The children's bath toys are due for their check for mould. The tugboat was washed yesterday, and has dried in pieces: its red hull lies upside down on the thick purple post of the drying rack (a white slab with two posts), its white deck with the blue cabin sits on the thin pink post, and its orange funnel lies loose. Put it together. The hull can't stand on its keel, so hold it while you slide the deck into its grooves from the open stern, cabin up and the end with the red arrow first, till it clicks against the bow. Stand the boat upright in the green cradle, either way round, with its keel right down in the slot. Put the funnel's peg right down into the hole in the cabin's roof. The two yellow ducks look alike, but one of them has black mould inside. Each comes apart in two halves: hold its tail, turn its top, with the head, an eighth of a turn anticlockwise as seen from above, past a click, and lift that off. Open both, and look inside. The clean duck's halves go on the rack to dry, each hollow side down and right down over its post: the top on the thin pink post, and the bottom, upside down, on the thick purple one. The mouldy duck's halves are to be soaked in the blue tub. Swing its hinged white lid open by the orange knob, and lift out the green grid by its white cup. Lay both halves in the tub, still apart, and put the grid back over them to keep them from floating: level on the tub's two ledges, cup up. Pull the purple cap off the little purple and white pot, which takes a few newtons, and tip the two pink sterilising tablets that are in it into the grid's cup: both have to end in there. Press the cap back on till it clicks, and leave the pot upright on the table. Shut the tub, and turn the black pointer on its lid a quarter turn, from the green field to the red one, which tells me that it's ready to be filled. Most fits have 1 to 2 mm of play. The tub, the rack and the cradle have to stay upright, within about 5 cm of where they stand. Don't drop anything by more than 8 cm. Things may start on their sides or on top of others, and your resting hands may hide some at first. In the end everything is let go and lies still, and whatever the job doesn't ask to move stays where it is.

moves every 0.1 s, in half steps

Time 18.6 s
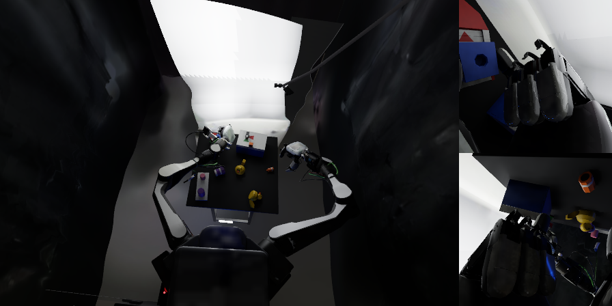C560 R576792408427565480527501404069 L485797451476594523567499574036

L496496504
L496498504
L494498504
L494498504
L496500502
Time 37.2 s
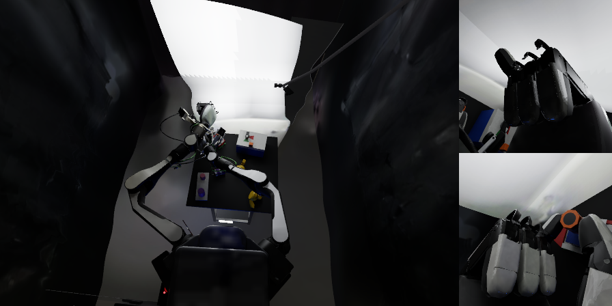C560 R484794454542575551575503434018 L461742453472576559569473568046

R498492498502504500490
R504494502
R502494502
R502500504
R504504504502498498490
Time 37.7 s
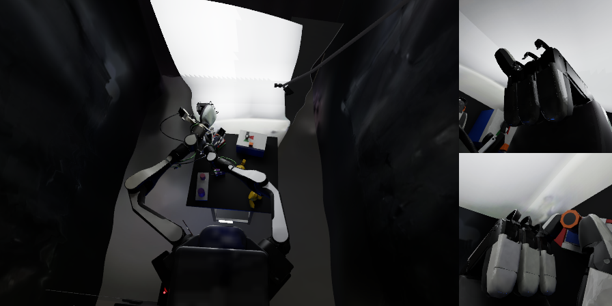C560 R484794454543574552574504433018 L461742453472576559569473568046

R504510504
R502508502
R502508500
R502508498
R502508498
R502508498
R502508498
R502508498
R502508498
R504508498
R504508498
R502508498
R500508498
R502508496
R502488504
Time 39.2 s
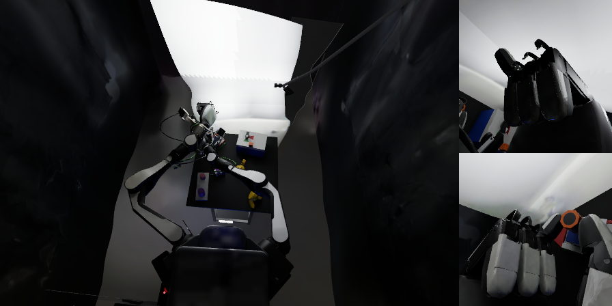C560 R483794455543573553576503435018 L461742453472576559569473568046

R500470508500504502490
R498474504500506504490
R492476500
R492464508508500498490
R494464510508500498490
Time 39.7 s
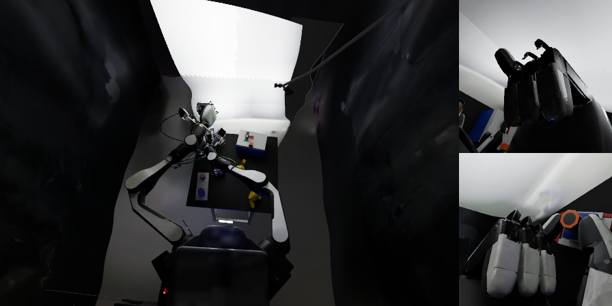C560 R484796453542577548574502433018 L461742453472576559569473568046

R499464512510502498490
R497462512510500498490
R497462512510500498490
R497464512510500496490
R498468510508500498490
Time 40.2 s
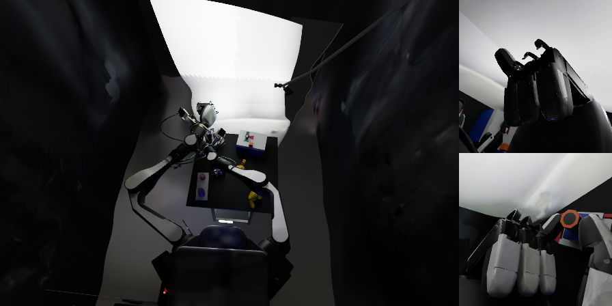C560 R484795453542576549574502433018 L461742453472576559569473568046

R498474508
R498482506
R500492504
hold
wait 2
R502504498
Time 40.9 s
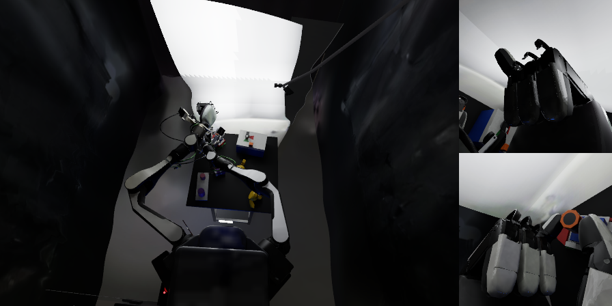C560 R483792454542575551574504433018 L461742453472576559569473568046

R504512496498500498490
R504516496
R504520494
R504516494498500498490
R504514498
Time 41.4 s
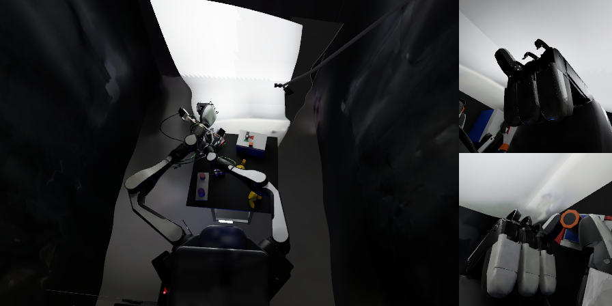C560 R484795454543575550574502433018 L461742453472576559569473568046

R502516498
R504516500500498498490
R504514498
R504508498
R502506498
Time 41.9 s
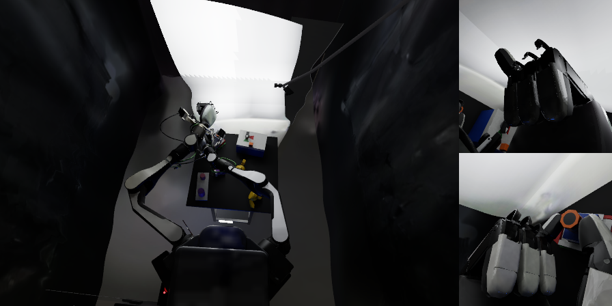C560 R484796454543574551575502434018 L461742453472576559569473568046

R502506498
R502506498
R500506498
R500506498
R500504498
R502504500
R502504500
R500504498
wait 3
R500502500498500502522
R502502500498500502522
R500502500500500500516
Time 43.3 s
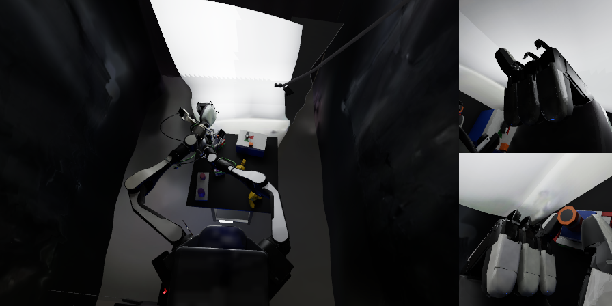C560 R484798453543575550575501434025 L461742453472576559569473568046

R500494502502498498510
R496490504502500500508
R498492504502500500506
R498492502502500500505
R498494502500500500505
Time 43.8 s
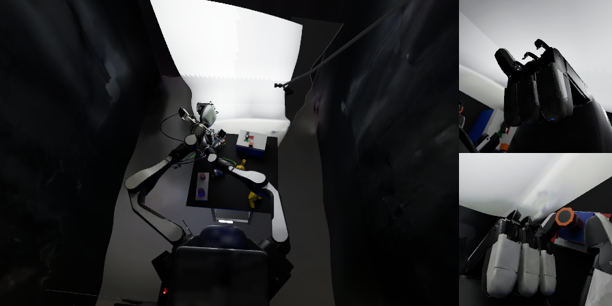C560 R484797453543575550575501434029 L461742453472576559569473568046

R498496500500500500505
R490472490500500502505
R483446483
R489442480499502512500
R505452482499508522500
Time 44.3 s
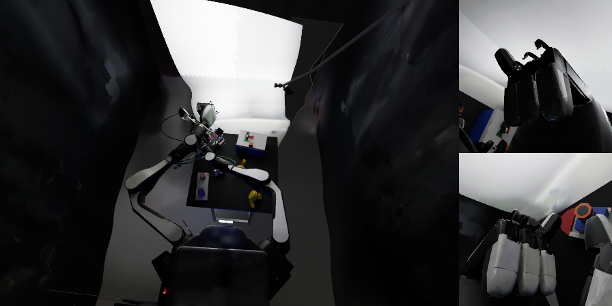C560 R480788450539577550575505434029 L461742453472576559569473568046

R541474486498518536500
R563488487494524546500
R584488490495528554500
R594484490495532562500
R602480491495534562505
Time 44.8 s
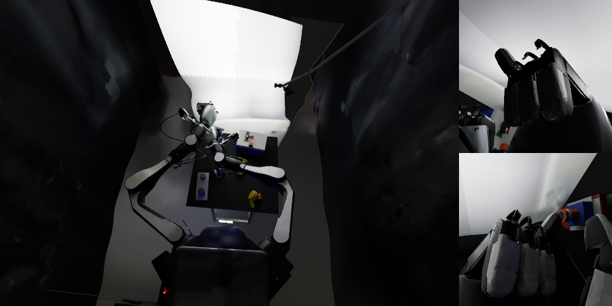C560 R491787444504592538549531418030 L461742453472576559569473568046

R606482491493534562505
R608484489493534562500
R607486487493536562500
R609488485493536562500
R609492483493536562500
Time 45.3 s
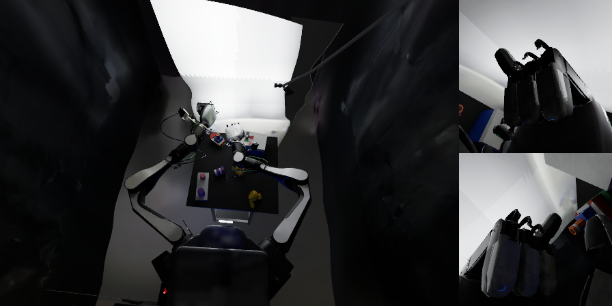C560 R509784440457583536501540408030 L461742453472576559569473568046

R609494481491534563500
R609498481491534563500
R603498481491532557500
R595498481490530549500
R573498486494524534505
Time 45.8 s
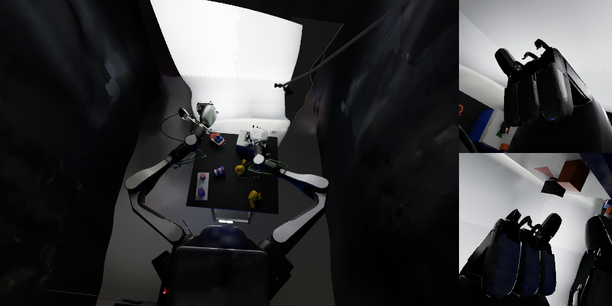C560 R528782436429554545461522411030 L461742453472576559569473568046

R556500489495516524505
R534502494497508512500
R516504495
R504504496
R500504496
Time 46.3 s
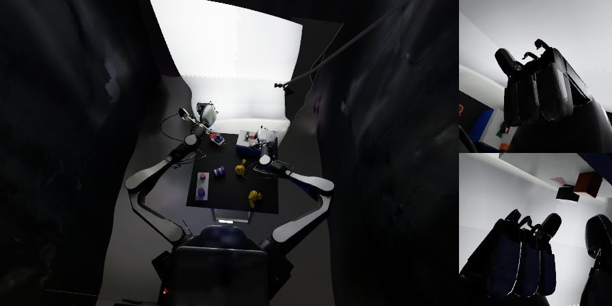C560 R533781435427549548454517413031 L461742453472576559569473568046

R500504496
R500506498
R500504498
hold
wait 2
R494518504
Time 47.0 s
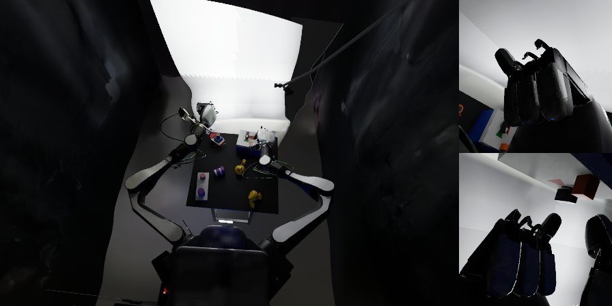C560 R533782435427549548454517413031 L461742453472576559569473568046

R490536510
R491542512
R488540511
R490532508
R492530506
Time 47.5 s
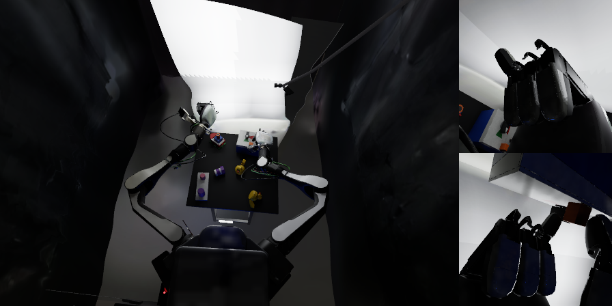C560 R532791437427549548454516413031 L461742453472576559569473568046

R494518504500500498467
R496508502500500498467
R498502502502500500481
R498500502502500500487
R498500502500500500487
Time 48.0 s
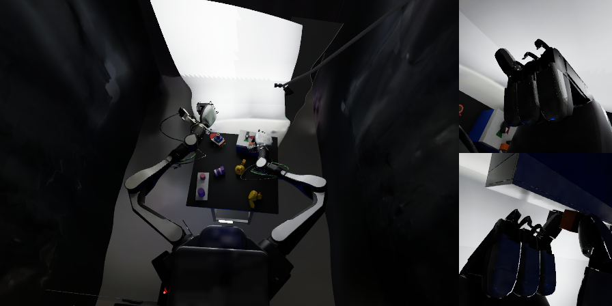C560 R531792437427549548454516413018 L461742453472576559569473568046

R498500502500500500487
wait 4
R504488506490502502490
R507474512480502505490
R505464516469502512490
R499460518463502516490
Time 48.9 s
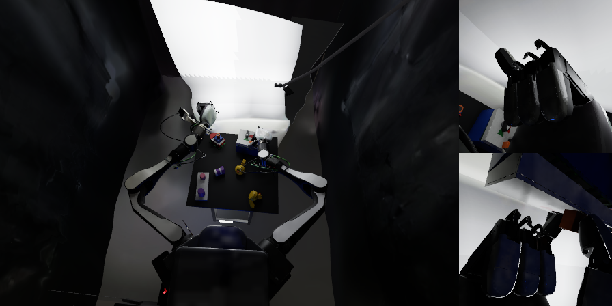C560 R531789439427557538455502411018 L461742453472576559569473568046

R499456524461502518490
R499456528461504520490
R500458532461506520490
R500458534459508518490
R500464534463508516490
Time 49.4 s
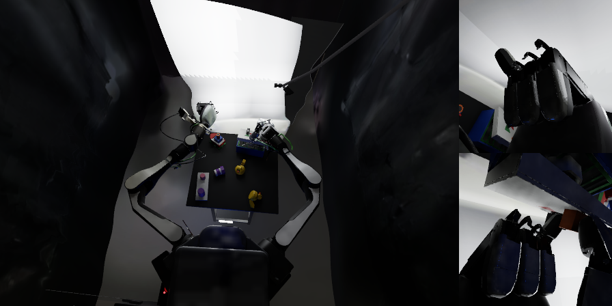C560 R533782444422560516457466416018 L461742453472576559569473568046

R496468532469508516490
R495476526479506511490
R493482520486506509490
R493486512494504506490
R492490508
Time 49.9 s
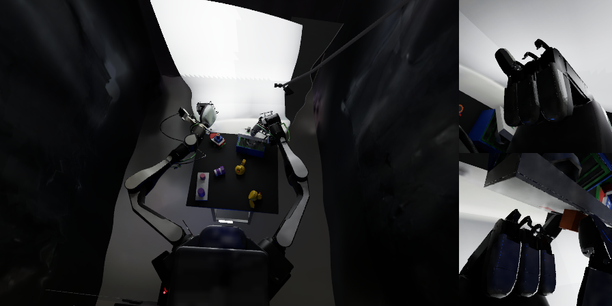C560 R534779447419559508457451424018 L461742453472576559569473568046

R494492504
R498492504
R498492504
R498492504
R498492504
R498494504
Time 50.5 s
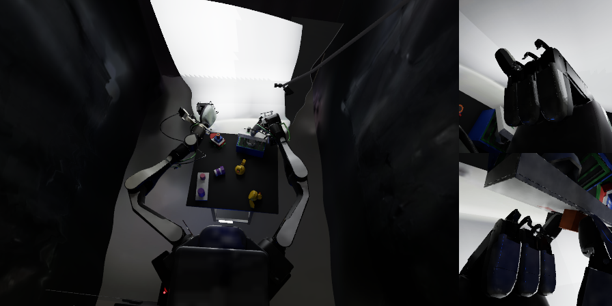C560 R534779447419558509456451424018 L461742453472576559569473568046

R498494504
R498494504
R498494504
R498496502
R498496502
R498496502
R498496502
R498496502
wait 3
R500498502502500500521
R500498502502500500521
R498500500500500500516
R505518488494500496509
R509524486492500494507
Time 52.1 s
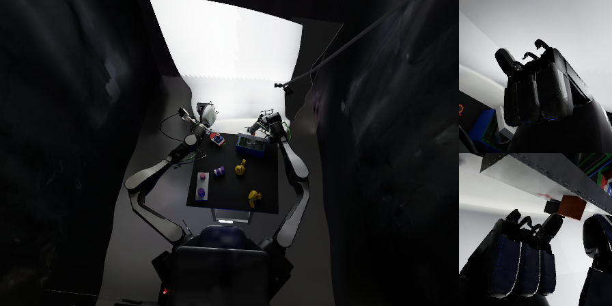C560 R533776449418556511457453423026 L461742453472576559569473568046

R508516490494500496506
R504508496498502498505
R502506498500500498505
R522488499500500498505
R538468502
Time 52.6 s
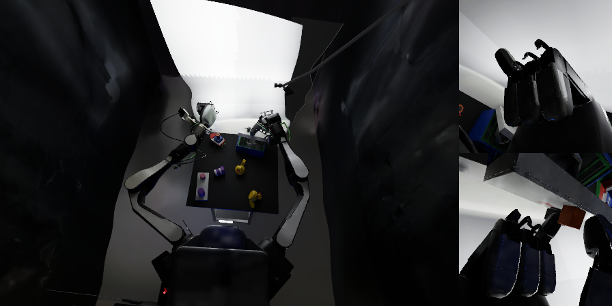C560 R534777448419558509457452423028 L461742453472576559569473568046

R538464502508502492508
R534466500517502483507
R525488489526498465513
R521500483534496454512
R517506477539492446518
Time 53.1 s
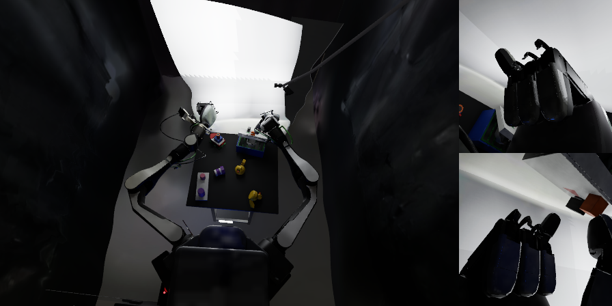C560 R541772448436572525447481417036 L461742453472576559569473568046

R517508473541494442516
R521508473543494438520
R521506475543494438517
R511506475543494440521
R505508476545494442517
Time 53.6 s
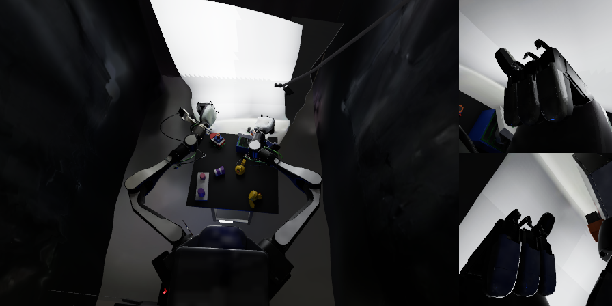C560 R545772443475580554455540420057 L461742453472576559569473568046

R503510478541494446519
R501512478540496448515
R502520500528496463513
R505532522515498477510
R510508540508500492507
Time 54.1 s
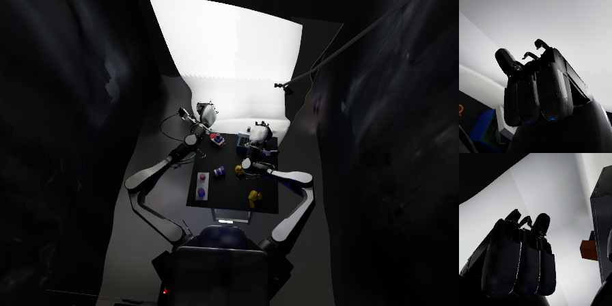C560 R547776443498568573475570433071 L461742453472576559569473568046

R508480546504500498506
R508462552500498500505
R511450556
R515460561484500509500
R519478563467502516500
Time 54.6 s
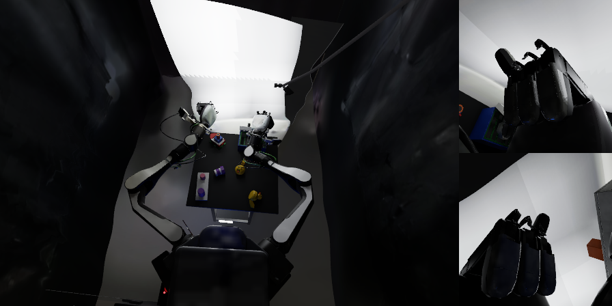C560 R550769456497574567475564428072 L461742453472576559569473568046

R517488563467500518500
R517492561475500515500
R514494551486502509500
R508492546496500504500
R501494528
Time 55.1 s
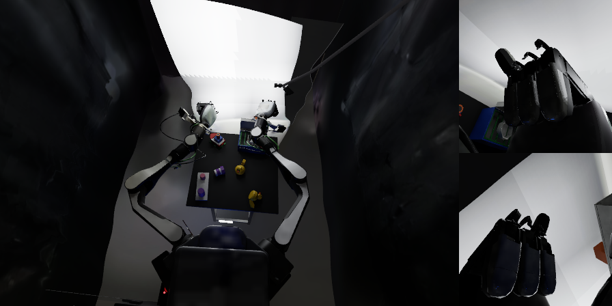C560 R555767468492583555470550419073 L461742453472576559569473568046

R496498510
R494498502
R496498502
R496498502
hold
hold
